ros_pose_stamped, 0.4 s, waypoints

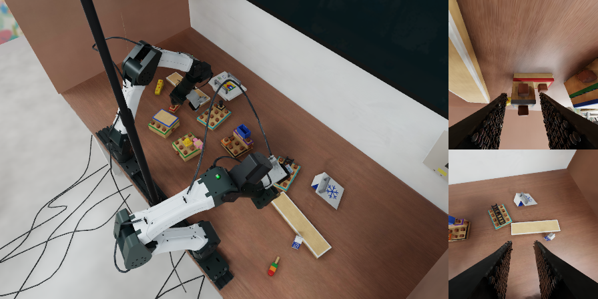R 240 -300 240, 69 -16 -70, -22 -97 1, 34. L 343 362 45, -18 46 -87, -93 -36 0, 52. Camera -168 -549 1070, 38 44 -81, 76 -65 0
right_pose: {position: {x: 0.2395, y: -0.3004, z: 0.2402}, orientation: {x: 0.917, y: -0.102, z: 0.382, w: 0.046}}
right_gripper: {position: 0.0342}
left_pose: {position: {x: 0.3431, y: 0.3625, z: 0.0448}, orientation: {x: -0.798, y: 0.547, z: 0.211, w: 0.143}}
left_gripper: {position: 0.0523}

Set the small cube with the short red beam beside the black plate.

right_pose: {position: {x: 0.2394, y: -0.3005, z: 0.2402}, orientation: {x: 0.918, y: -0.102, z: 0.381, w: 0.047}}
left_pose: {position: {x: 0.3442, y: 0.3623, z: 0.0446}, orientation: {x: -0.797, y: 0.546, z: 0.211, w: 0.147}}
left_gripper: {position: 0.0117}
